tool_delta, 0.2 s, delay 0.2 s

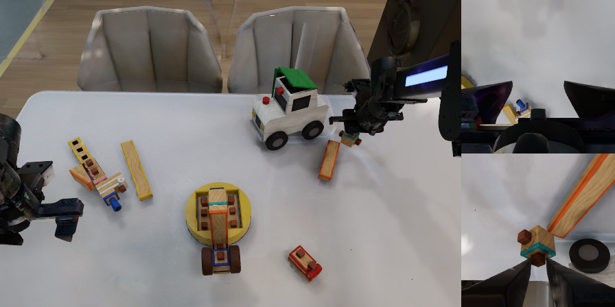R 310 627 604, -4 90 42, -100 -2 -6, 16. L -308 525 257, 0 100 1, -100 0 -8, 77. Camera 702, 0 76 64, 100 0 0

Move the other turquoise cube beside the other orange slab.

R527533470508502518484 L500500500500500500501
